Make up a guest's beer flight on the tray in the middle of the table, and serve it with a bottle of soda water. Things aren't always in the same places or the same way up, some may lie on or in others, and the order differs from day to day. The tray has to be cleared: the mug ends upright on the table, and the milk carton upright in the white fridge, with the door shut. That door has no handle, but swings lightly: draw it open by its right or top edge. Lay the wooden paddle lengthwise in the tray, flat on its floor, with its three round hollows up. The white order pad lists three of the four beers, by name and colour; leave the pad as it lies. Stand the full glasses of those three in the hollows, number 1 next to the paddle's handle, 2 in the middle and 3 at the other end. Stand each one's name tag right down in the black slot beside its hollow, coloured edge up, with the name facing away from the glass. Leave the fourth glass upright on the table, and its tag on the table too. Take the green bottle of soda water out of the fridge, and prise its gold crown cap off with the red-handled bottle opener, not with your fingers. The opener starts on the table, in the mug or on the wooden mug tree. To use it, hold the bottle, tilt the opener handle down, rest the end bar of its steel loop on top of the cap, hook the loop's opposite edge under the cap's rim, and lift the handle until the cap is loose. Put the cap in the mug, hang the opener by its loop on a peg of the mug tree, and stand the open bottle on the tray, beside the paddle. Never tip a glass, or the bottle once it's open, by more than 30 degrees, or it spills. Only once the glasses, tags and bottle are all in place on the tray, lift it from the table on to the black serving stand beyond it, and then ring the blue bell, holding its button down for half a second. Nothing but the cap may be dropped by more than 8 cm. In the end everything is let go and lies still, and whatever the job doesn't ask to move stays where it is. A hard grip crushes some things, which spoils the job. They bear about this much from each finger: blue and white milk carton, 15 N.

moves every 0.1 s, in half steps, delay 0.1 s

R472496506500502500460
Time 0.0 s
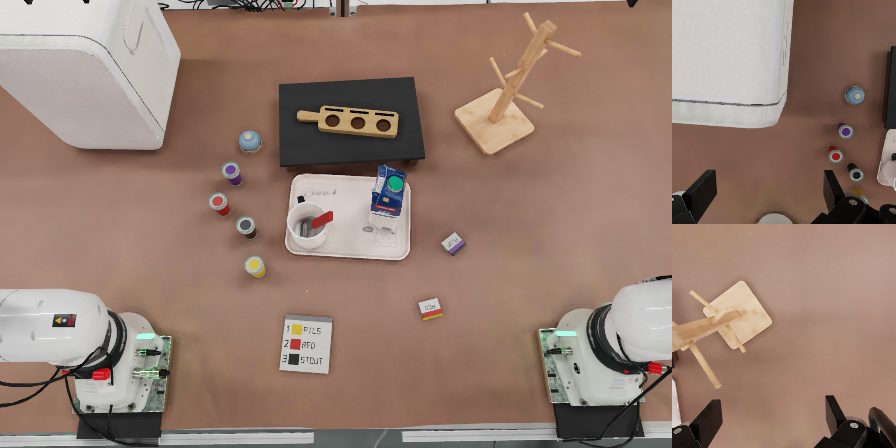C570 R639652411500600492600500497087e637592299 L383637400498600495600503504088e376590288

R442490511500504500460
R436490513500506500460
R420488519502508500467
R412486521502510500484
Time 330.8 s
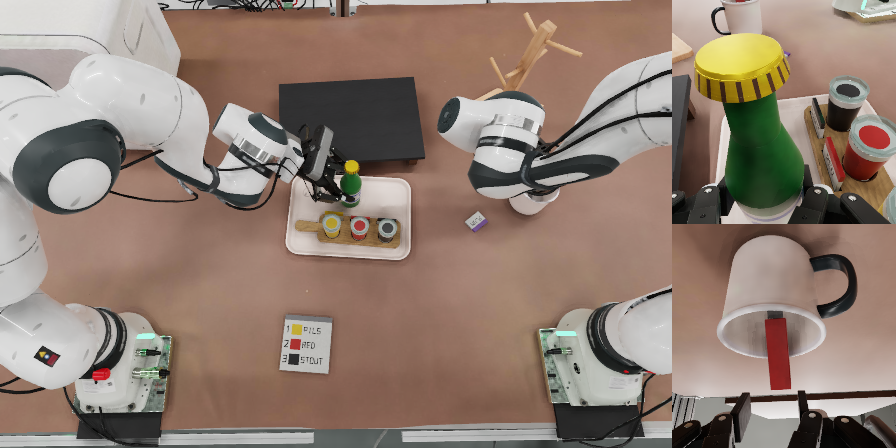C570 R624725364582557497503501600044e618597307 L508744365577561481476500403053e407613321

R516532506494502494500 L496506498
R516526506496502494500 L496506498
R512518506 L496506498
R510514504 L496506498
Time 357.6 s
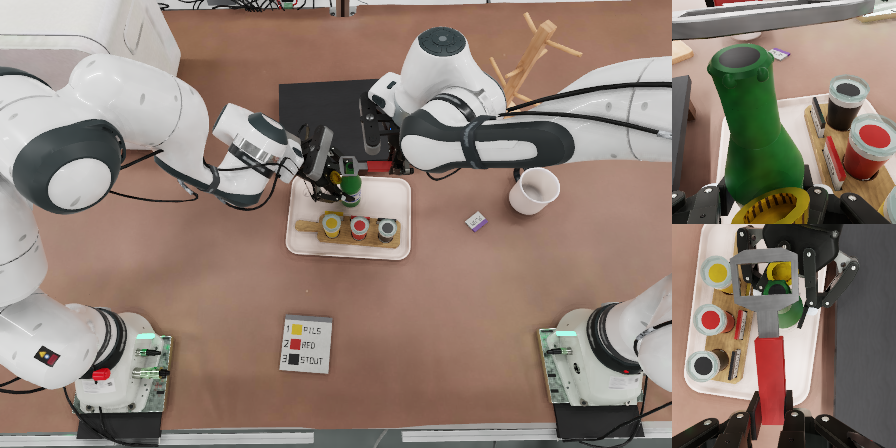C570 R527718367492600498488501599022e612596298 L508744365577561481476501403053e407613321

R516524514500502486490 L496506498
R516524514500500486490 L496506498
R514526514500500486490 L496506498
R512526514500500486490 L496506498
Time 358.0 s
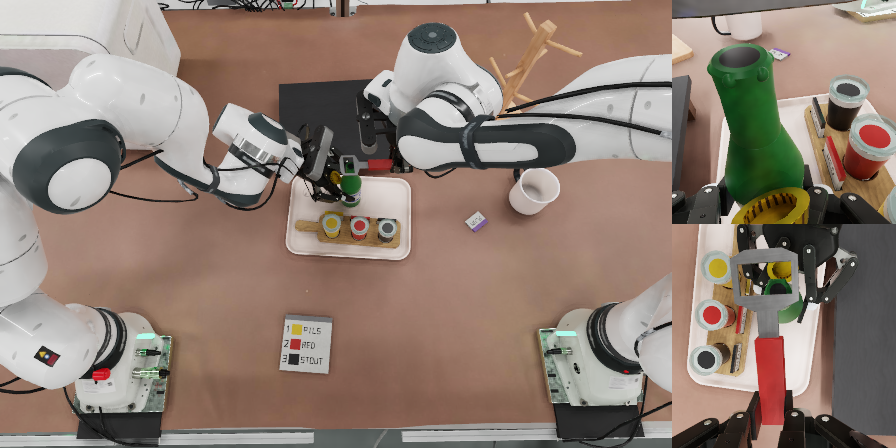C570 R528715366496600499489501599022e611596298 L508744365577561481476501403053e407613321

R512530516500502488490 L496506498
R510534516500502490490 L496506498
R510540516498500492490 L496506498
R512542516498500494490 L496506498
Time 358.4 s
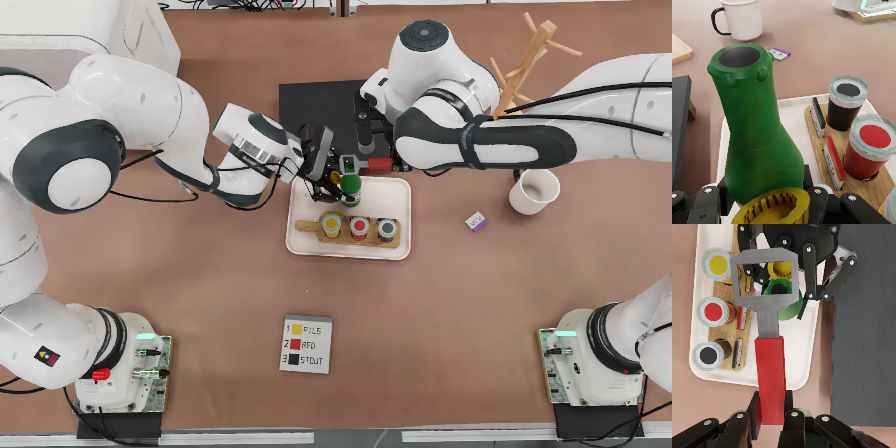C570 R528714366499600500489500599022e611596298 L508744365577561481476501403053e407613321

R510544518 L496506498
R510544518 L496506498
R508540516 L496506498
R502532514 L496506498
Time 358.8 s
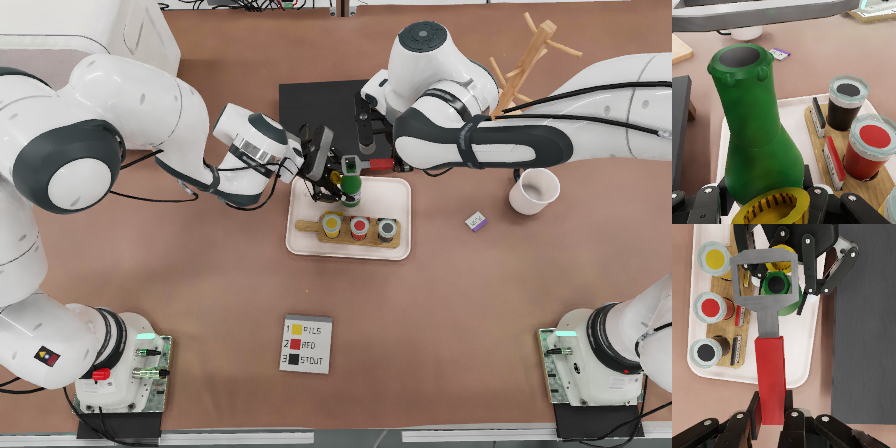C570 R530717367502600499490501599022e610597299 L508744365577561481476501403053e407613321

R496518510 L496506498
R494504508 L496506498
R498498504 L496506498
R498494502 L496506498
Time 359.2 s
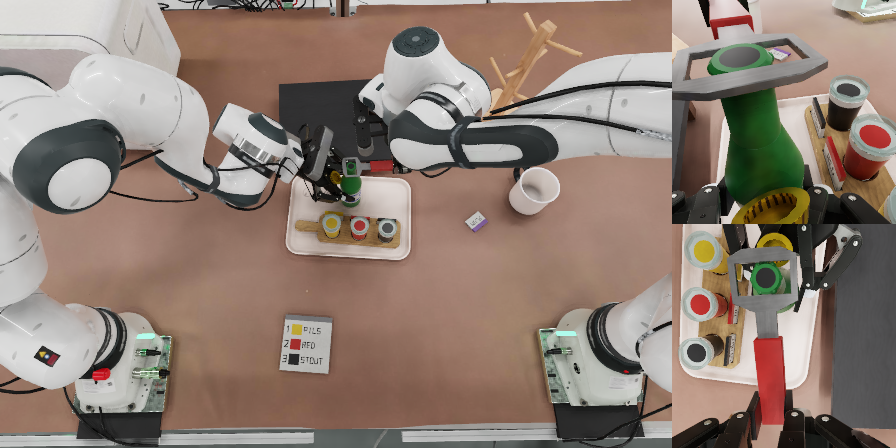C570 R530720368503600498490502599022e608598300 L508744365577561481476501403053e407613321

R498494502 L496506498
R498494502 L496506498
R498494502 L496506498
R498496498 L496506498
R500496496 L496506498
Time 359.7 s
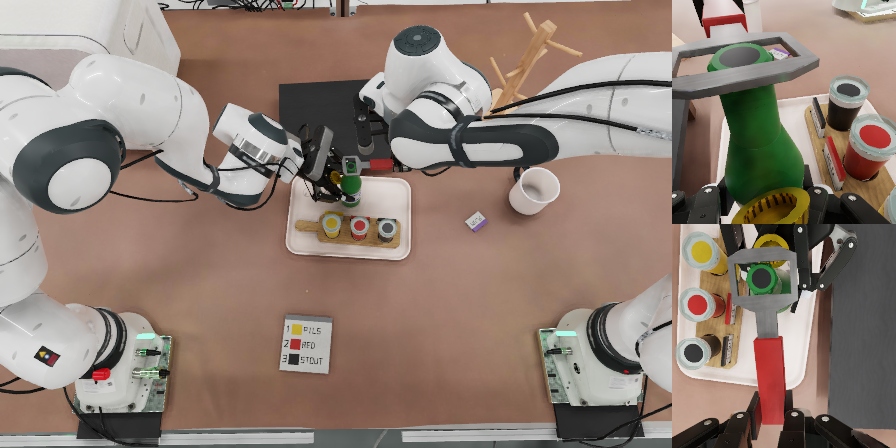C570 R530720369502600499489501599022e608598301 L508744365577561481476501403053e407613321

R500496494 L496506498
R500496494 L496506498
R500496494 L496506498
R500496494 L496506498
R500496494 L496506498
R500496494 L496506498
R500496494 L496506498
R500496494 L496506498
R506482498 L496506498
R514466502 L496506498
R532454506504506502490 L496506498
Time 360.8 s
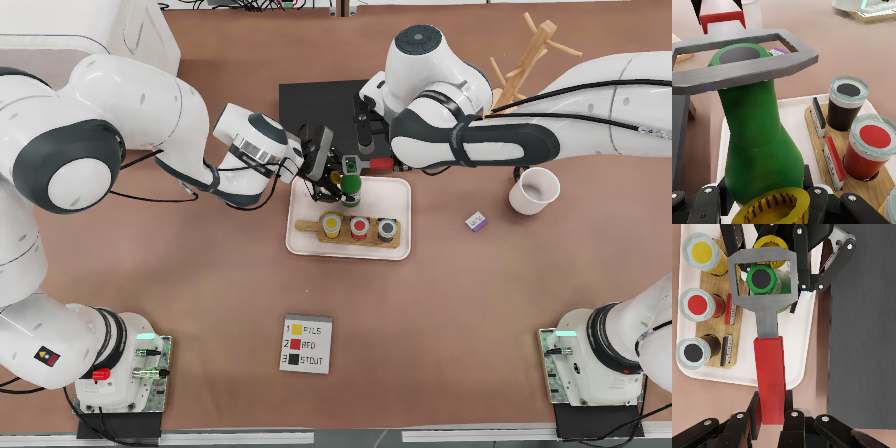C570 R529718369501600500489500599022e609597300 L508744365577561481476501403053e407613321

R556452511508514502490 L496506498
R568458517514526504490 L496506498
R572468521522538504490 L496506498
R566474523528544508490 L496506498
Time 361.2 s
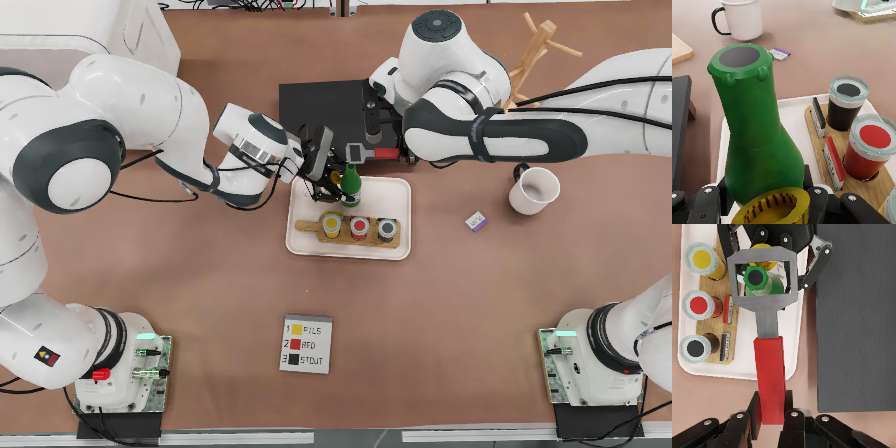C570 R532711372498600504494496600022e614595296 L508744365577561481476501403053e407613321

R560478521530546508490 L496506498
R558482521530548510490 L496506498
R558482523530548510490 L496506498
R558484527530548512490 L496506498
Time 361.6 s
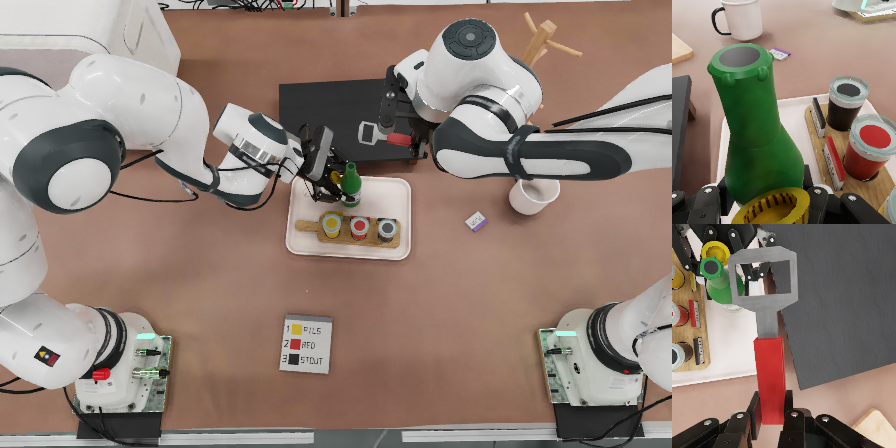C570 R538706376495598520516481597022e622592291 L508744365577561481476501403053e407613321

R558488529530548512490 L496506498
R558490529530548512490 L496506498
R558494529530548514490 L496506498
R556496527530548514490 L496506498498500502529
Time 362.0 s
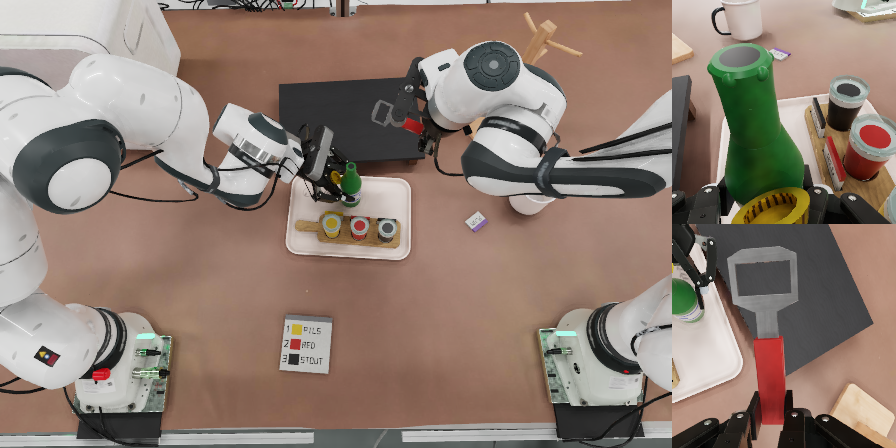C570 R545703380496593537538467587022e628590286 L508744365577561481476501403053e407613321

R554498526530548514490 L496506498498500502529
R554498526530546514490 L496506498498500502529
R554498528530546516490 L498502496498500500521
R554500530530546516490 L484482504500502498509
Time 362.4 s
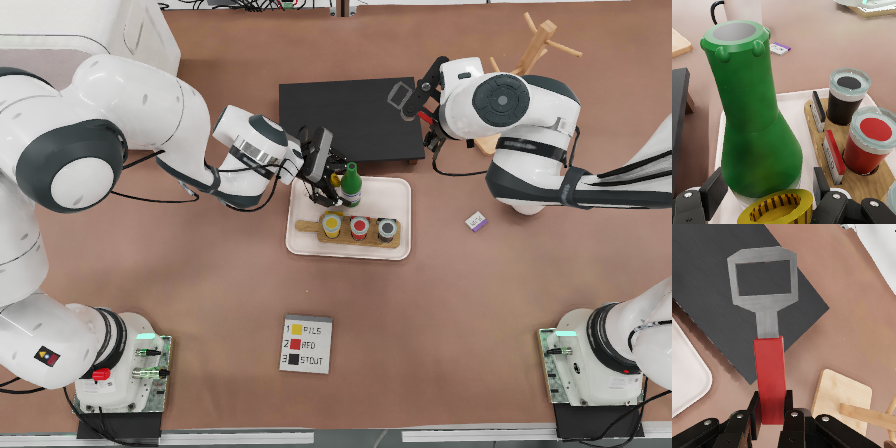C570 R552701385501584554560456567022e631590283 L507747365576562481477500403082e407614322

R554502532530546516490 L468466512
R554504532530546516490 L446456517
R556504531530548514490 L430448517
R556508531530548512490 L422444507
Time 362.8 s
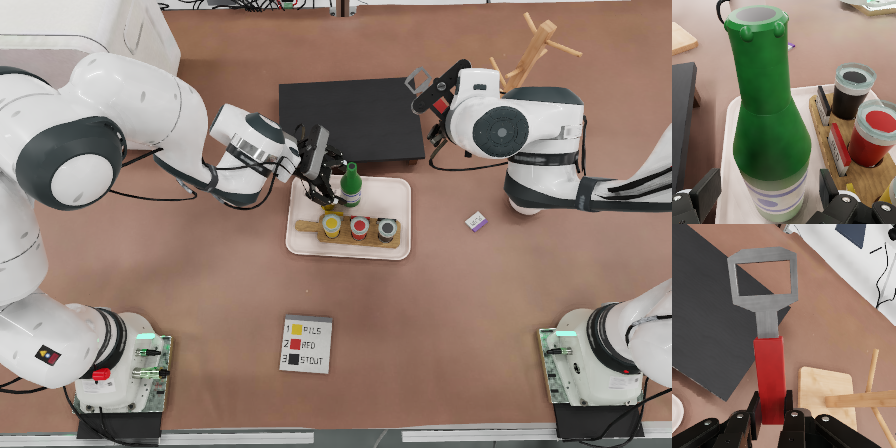C570 R558701390507575565576453545022e631589282 L503746369577562483478500402082e406613322

R552510532532548512490 L422444497
R548516532532548512490 L430448489
R546524534532546514490 L440452483
R542534536530546514490 L452458482
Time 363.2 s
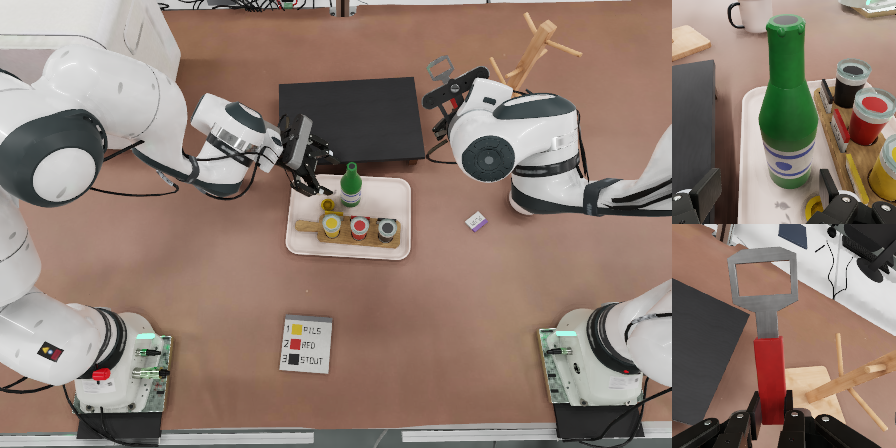C570 R564700392517566573585453522022e630590282 L496742372577561483478501402082e402610321

R538542536530546514490 L462464480
R536546538530546512490 L470468480
R530546540532546512490 L476472478
R524546540532546512490 L480474478
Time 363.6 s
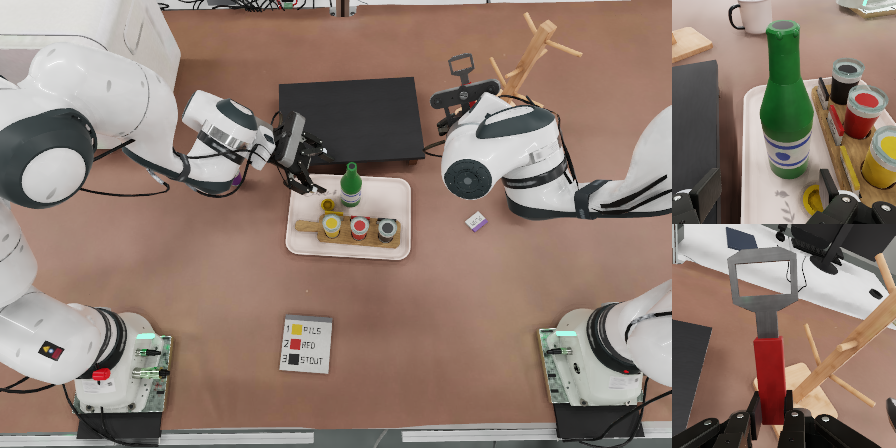C570 R572704395532555577591458492022e625591287 L493740372577562483478501402082e400608320

R520550540534544512490 L480474480
R516552538534544512490 L480474480
R516556536534544512490 L480474480
R514558536534544510490 L482476484
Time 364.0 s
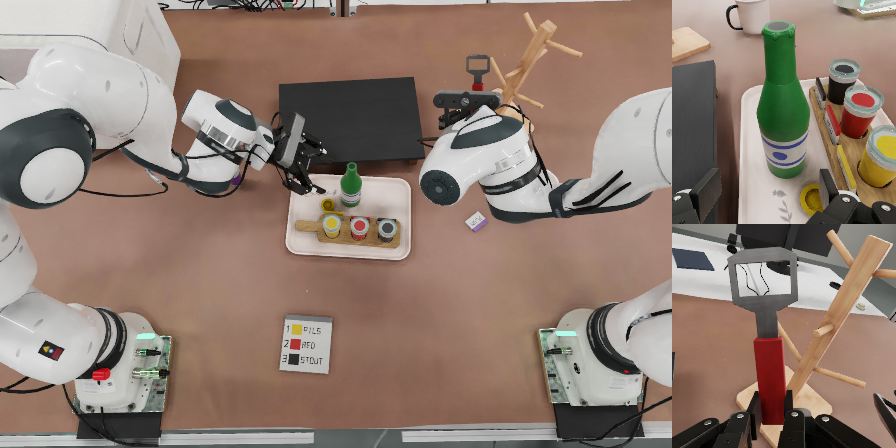C570 R576708399546546576588468466022e617594295 L492740371577561482476501403082e400607319

R514560534534544510490 L486480488
R516564530534546510490 L492488494
R518566526534546510490 L498496498
R514556518524536508490 L502504500
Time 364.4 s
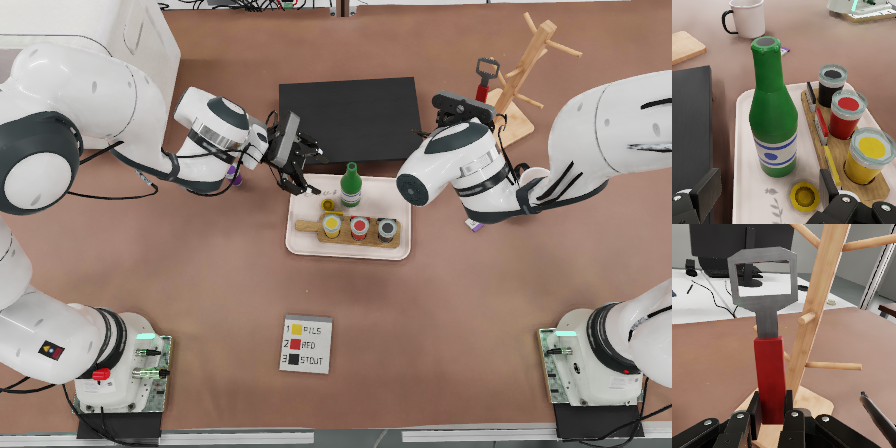C570 R578714402558537572581481444022e608600305 L490736369577561481476500403082e398605317

R514552516522532506490 L504506502
R516544514520530504490 L504508504
R520538512520530504490 L506506504
R516534510516526502490 L506506504
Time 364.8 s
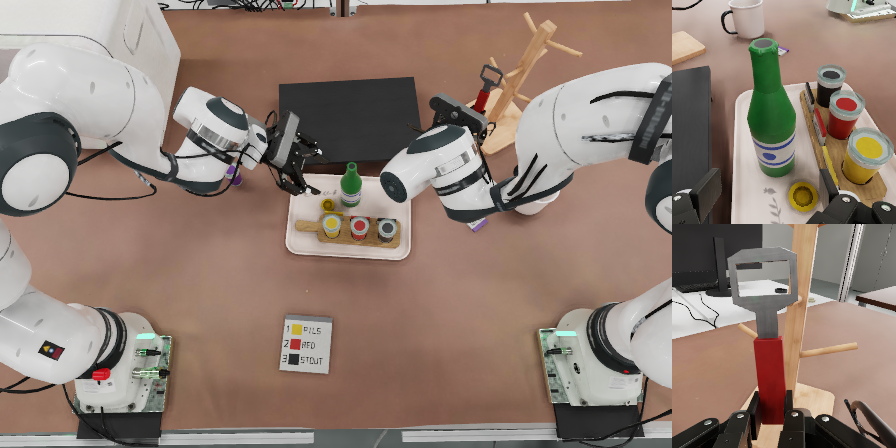C570 R580719404566533568574490433022e602605311 L490736369577561481476500403082e398605316

R516534508514524502490 L506506504
R516532506514522502490 L506506504
R518532506516524502490 L506506504
R516530504514520500490 L506506504
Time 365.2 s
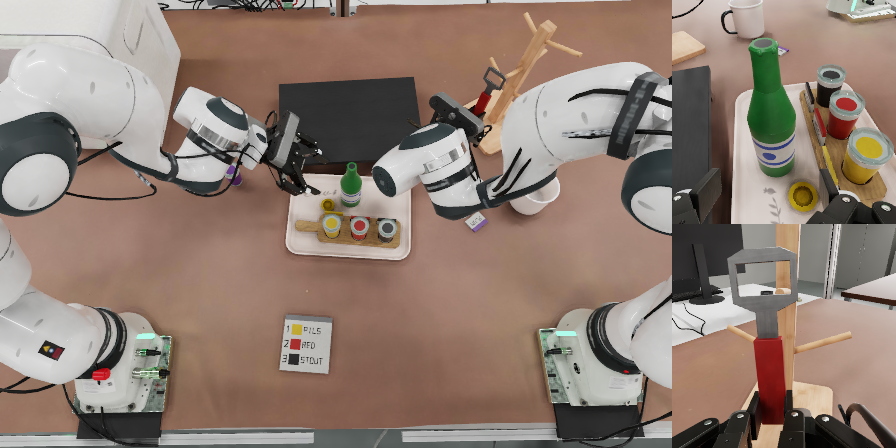C570 R581721405570532563568496427022e599609314 L489736369577562481476500403082e398605316

R514528504512518498490 L506504504
R514528504512516498490 L506504506
R514524502510514498490 L504502504
R512520500508512496490 L504500502
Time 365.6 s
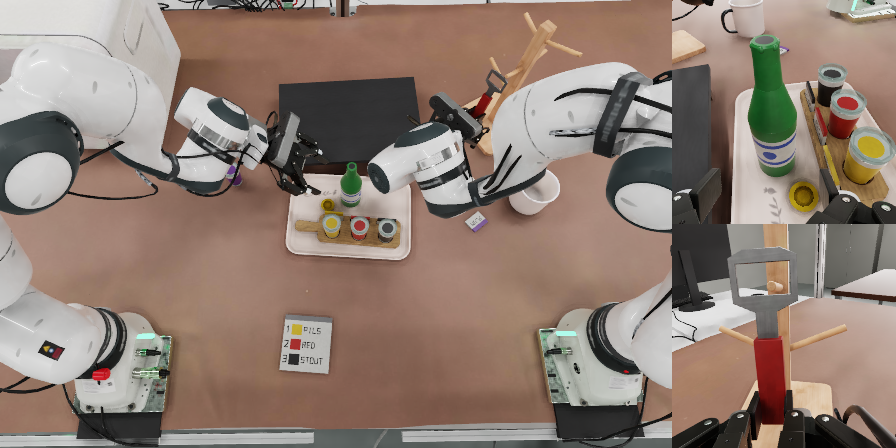C570 R581723406573531561564500423022e597611316 L490737369577561481476500403082e398605317

R512518498506510496490
R512516498504508496490
R512516498504508496490
R512516498504508496490
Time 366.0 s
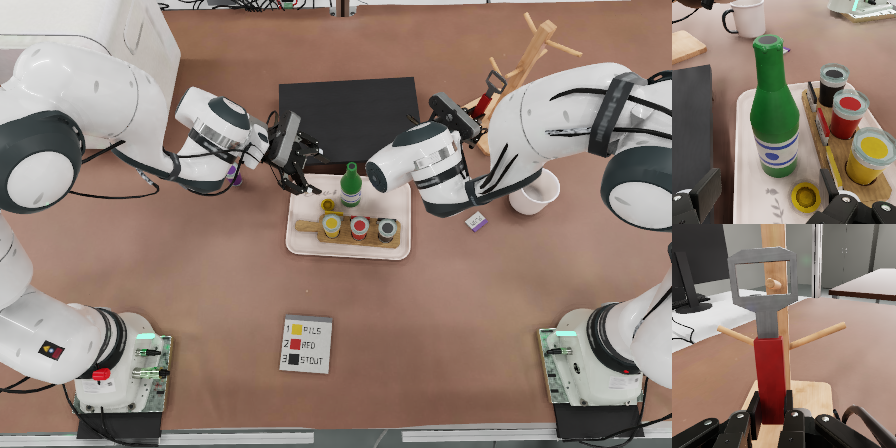C570 R581724406574531560563500423022e596612317 L490737370577561481476500403082e398606317

R510514498504506496490
R504512500
R502506500
hold
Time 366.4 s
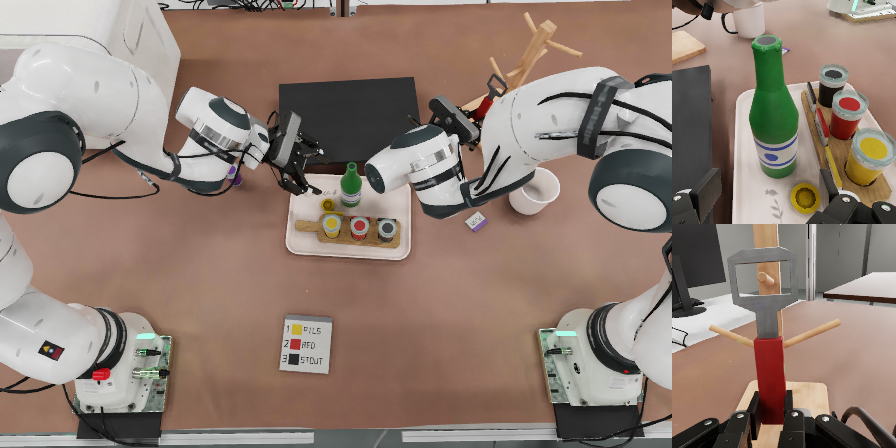C570 R583726406576528559561500421022e594614317 L490737369577561481476500403082e399606317

hold
R502494500
R502496500
R502496498
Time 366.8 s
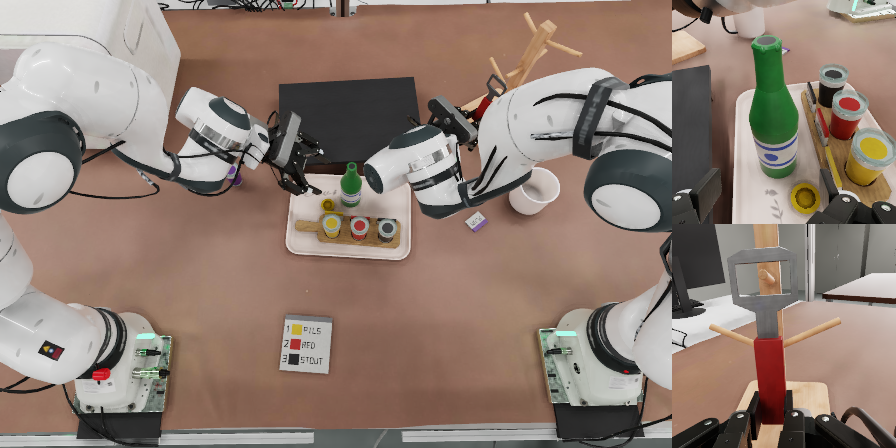C570 R582726406576528559561501421022e593615317 L490737369577561481476500403082e399606317

R502496498
R502496498
R502496498
R502496498
R502496498
R502496498
R502498498
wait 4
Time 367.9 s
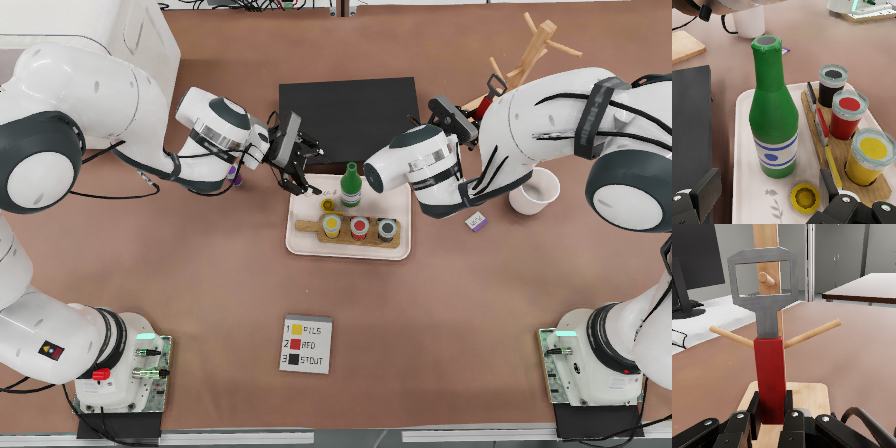C570 R583725406576528559561501421022e594614317 L490737369577561481476500403082e399606317

hold
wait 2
R508500512
R520500524500496500490
R530502534
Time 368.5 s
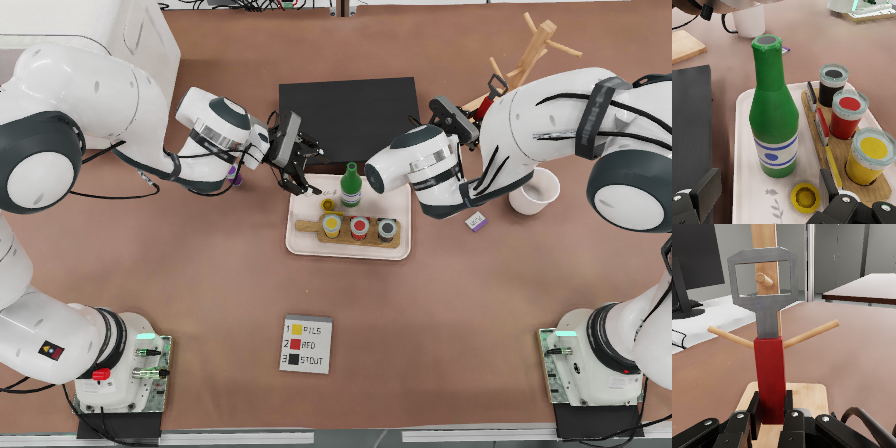C570 R583725406576528558561501420022e594614317 L490737369577561481476500403082e399606317

R536502542500492500490
R534502544500492500490
R528502540500492498490
R524500536500492498490
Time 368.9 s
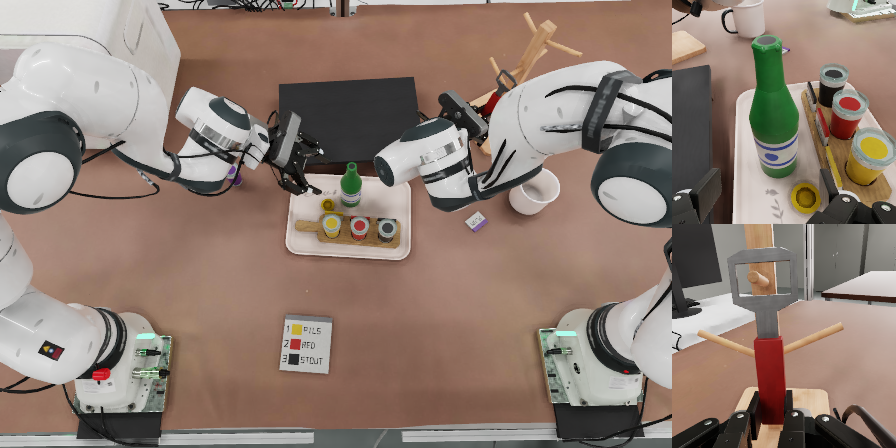C570 R589726410576529558560501420022e596613318 L490737369577561481476500403082e398606317

R518502532500492498490
R512500528502492498490
R510500526502492498490
R508500526502492498490
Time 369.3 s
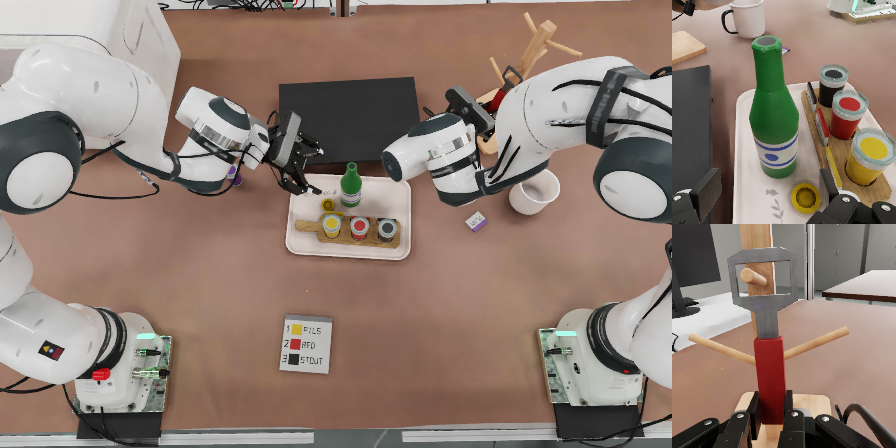C570 R593727413576529558561500420022e597613319 L490737369577561481476500403082e398606317

R510502526502492498490
R506502524502492498490
R504506522502494498490
R500508518502494498490
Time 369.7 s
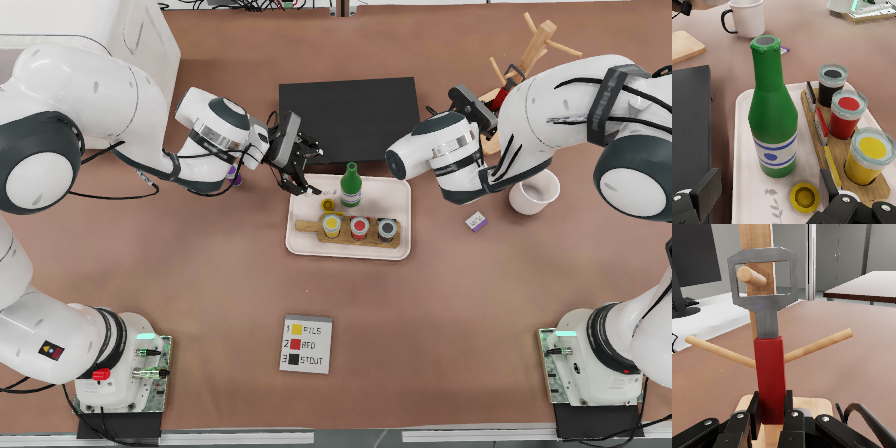C570 R594727414576529558561500421022e598613320 L490737369577561481476500403082e398606317

R498508518502494498490
R496508518502494498490
R496506518502494498490
R496506518502494498490
R496506518502494498490
R496506518502494498490
R498506516502494498490
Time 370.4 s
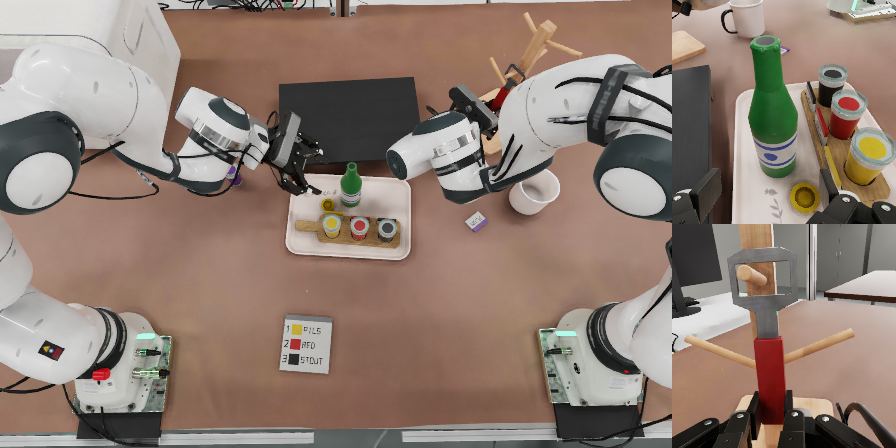C570 R594727414575529559562500421022e598613320 L490737369577561481476500403082e398606317

R498508512
R498508506
R498508502
R498504502
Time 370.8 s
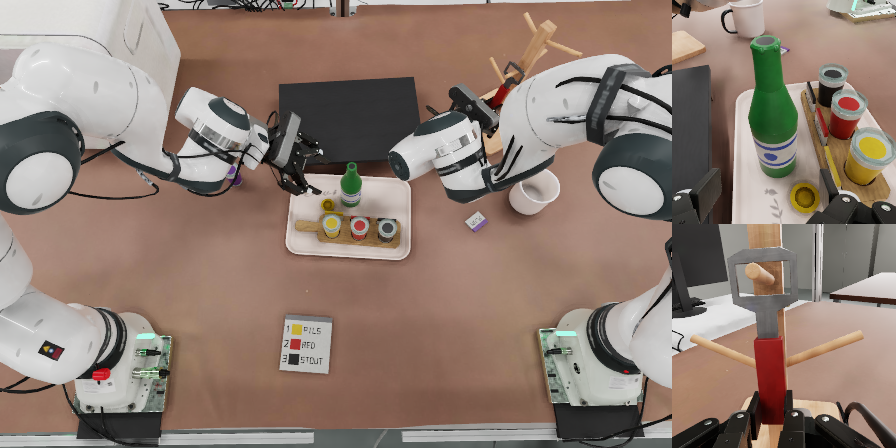C570 R594728416574528561563500423022e598614320 L490737369577561481476500403082e398606317

R496502502
R496500502
R496498502
R496498502
hold
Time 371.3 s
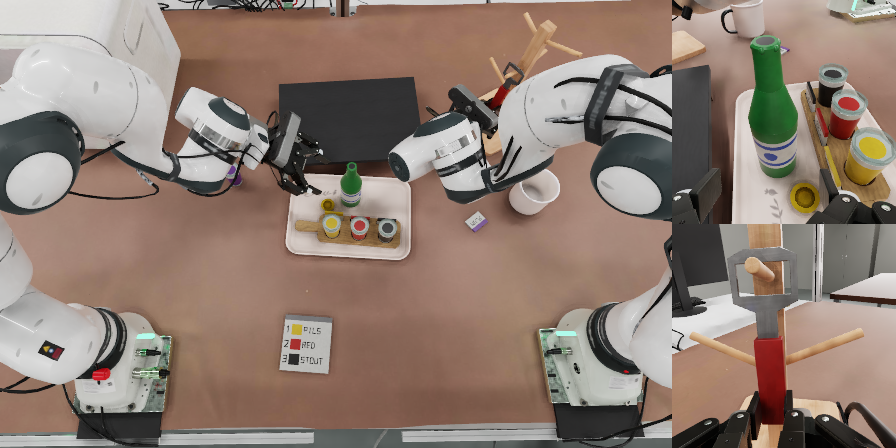C570 R594728416574528561563500423022e597614320 L490737369577561481476500403082e398606317

hold
hold
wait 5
R500498498500500500526 L518508496
R500498498500500500526 L536514492
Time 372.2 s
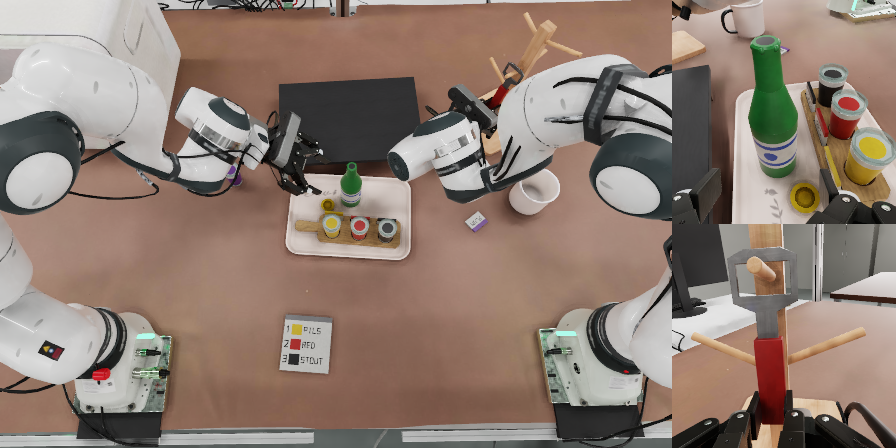C570 R594728416574528561563500423022e597614321 L490737369577561481476500403082e399606317

R480492484500500500526 L554522489
R462484468500500500516 L568530487
R444472451498500502500 L572536491
R437460435494502506500 L574542497
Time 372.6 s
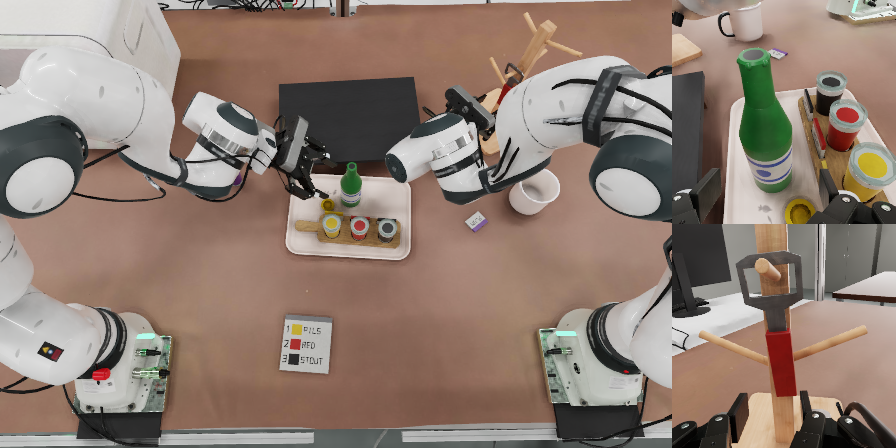C570 R591728415573528562564501424048e597614320 L496737366577561481476501403082e400606317

R457462446494504506500 L556538505
R467446446488502514500 L546536508
R475432446480500520500 L540532510
R480430448476498522500 L536528510
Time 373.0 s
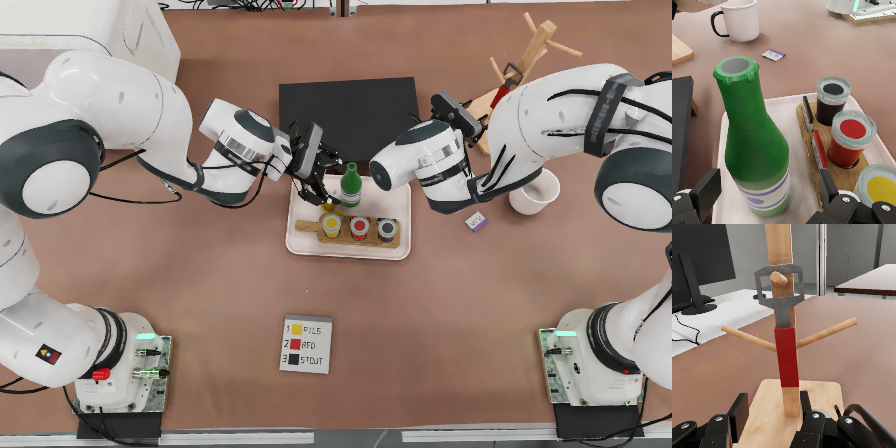C570 R581724409572532562565503424048e596611316 L502740364576562481475500403082e404608318

R479426438470494530500 L536524510
R479426430466492534500 L534524508
R489442438470492528500 L530522510
R489442434468490530500 L524522510
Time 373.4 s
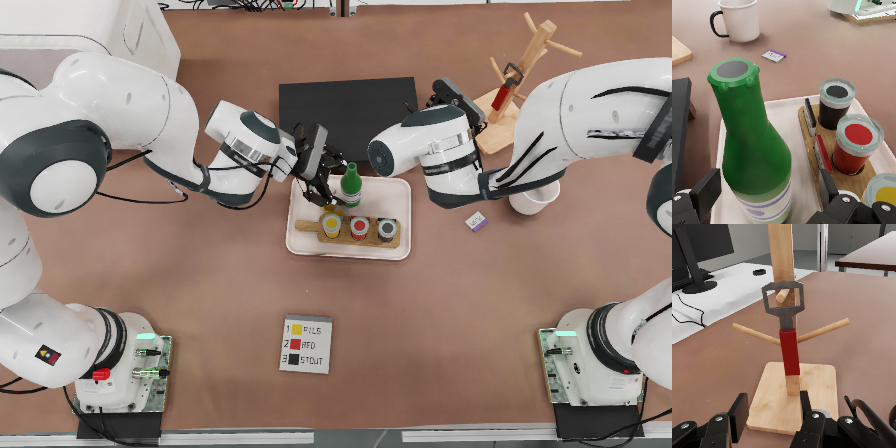C570 R573714402564550558566504425048e605602307 L505741364576562481475500403082e405610319

R483446428464490534500 L520520510
R489462440470490526500 L518520510
R487456438470490528500 L518518510
R483456432468488532500 L518518510
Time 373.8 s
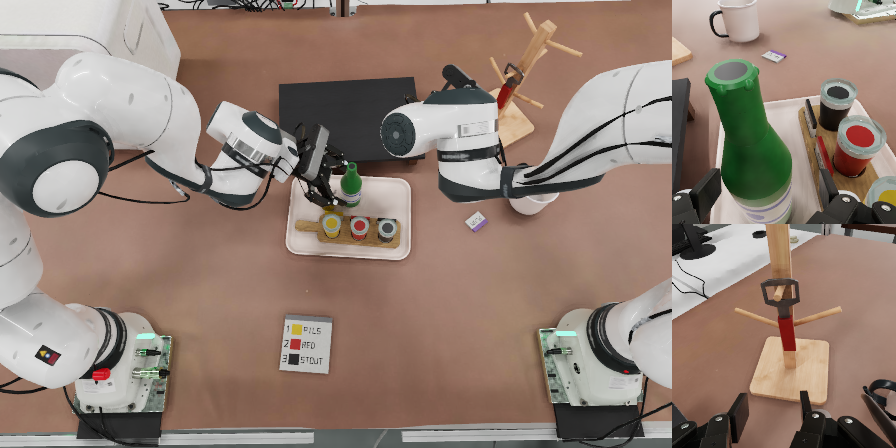C570 R569707395554566553568504426048e614595298 L505741364576562481476500403082e406611320

R475458422462488538500 L516518510
R473450420460486540500 L512514508
R475450418460486540500 L506510506
R475454418460486540500 L502502504
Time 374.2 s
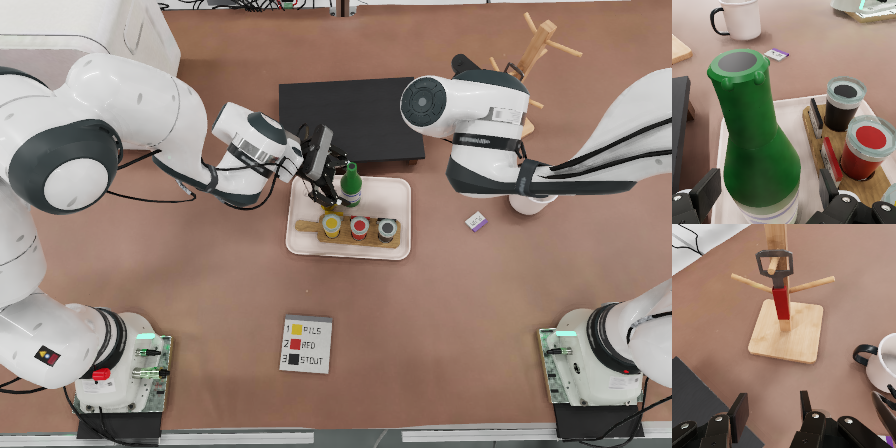C570 R563702385538584539570502429048e622592290 L508744365577561481476500403082e407613321

R477462420460486538500 L498496502
R479470424462486538500 L496494500
R487478444472488528500 L494494498
R488484448476488526500 L494494498
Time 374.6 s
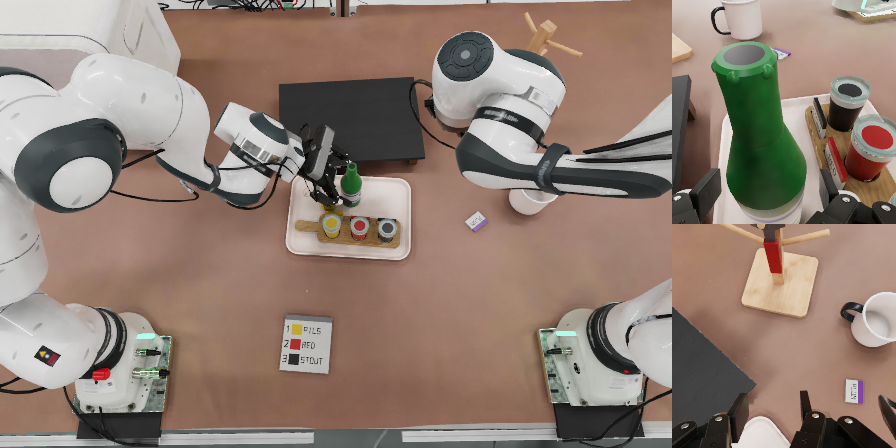C570 R558698375521595523573500431048e628590283 L508744365577561481476500403082e407613322

R486490448476490524500 L494494498
R484492448476490524500 L494494498
R488490458482490520500 L496494496
R492488464486492518500 L496494496
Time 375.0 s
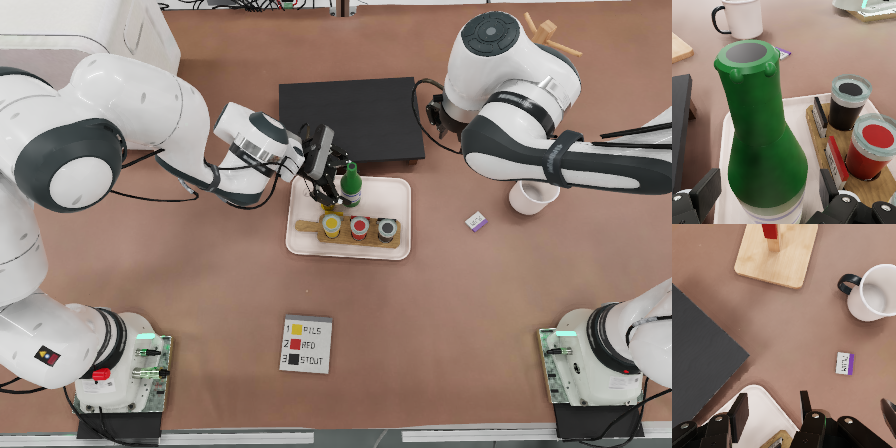C570 R556698370513598513574499433048e630589282 L508744366577561481476500403082e407613322

R494490464486492518500 L496494494
R494490464486492518500 L496496494
R494490466488492516500 L496496494
R496488470490494514500 L496498494
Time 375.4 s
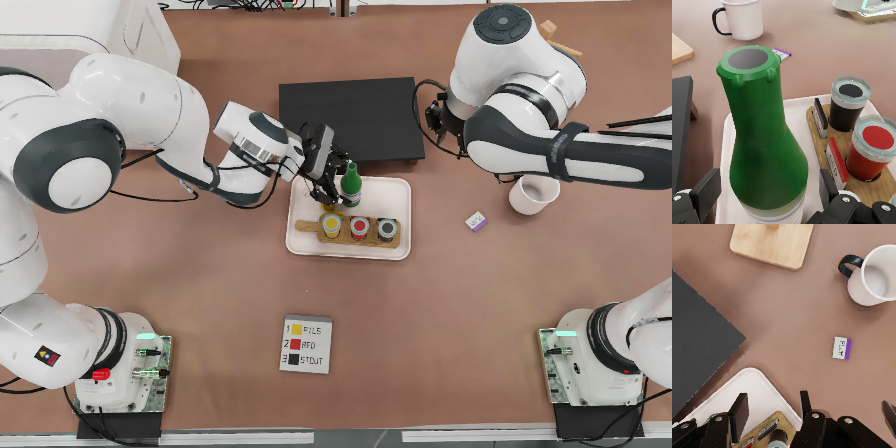C570 R555699367508600506576498434048e631589281 L508744366577561481476501403082e407613321

R496488470490494514500 L496500496
R496488468490494514500
R498488472492494512500
R502486476494494510500
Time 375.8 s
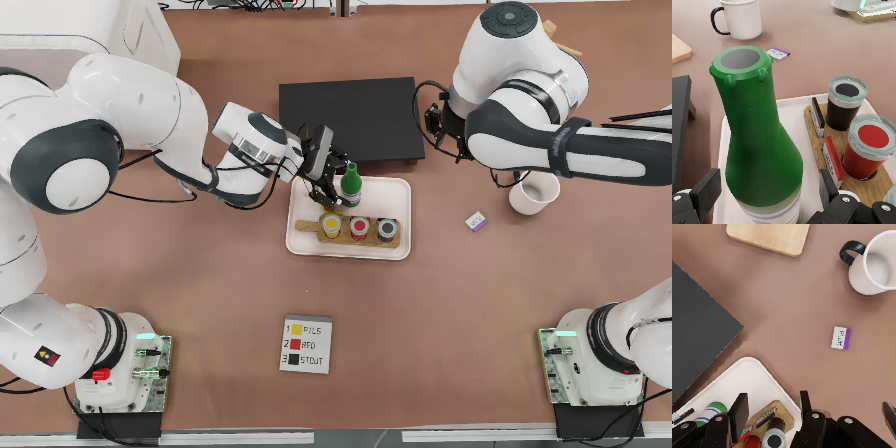C570 R554700365504600502576498435048e631589281 L507744365576562481476500403082e407612321

R502484480496494508500
R502484482498496508500
R502484482498496508500
R502484482498496508500
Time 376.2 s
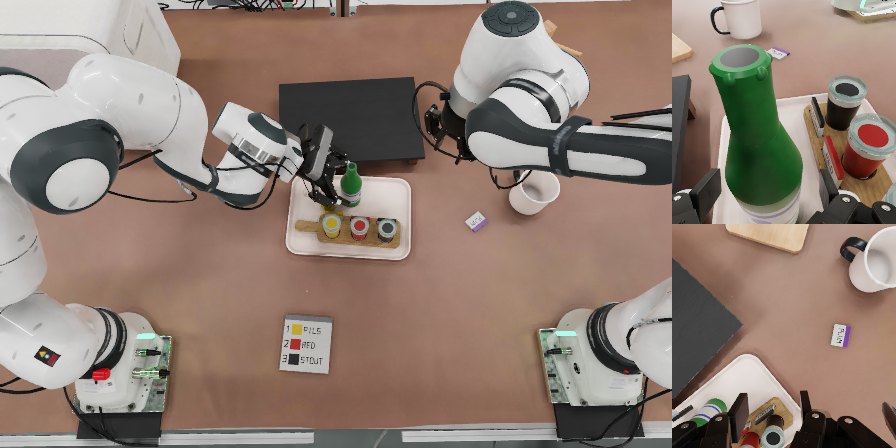C570 R554700364503600501577498436048e632589281 L507744365576562481476500403082e407612321

R504486484498496506500
R504488488
R504494494
hold
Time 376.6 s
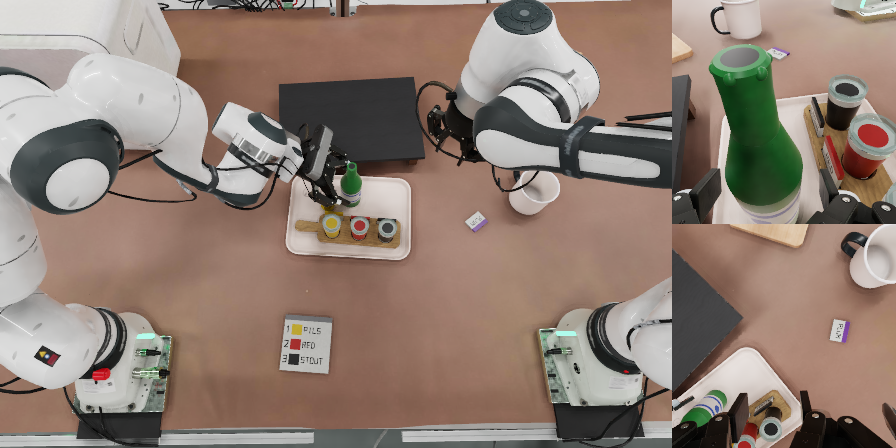C570 R554697362500600500578500437048e634589279 L507744365576562481476500403082e407612321

hold
R498504502
R498504502
R498504502
R498504502
R496504504
R496504504
R496504504
R496504504
R496502504
R496502504
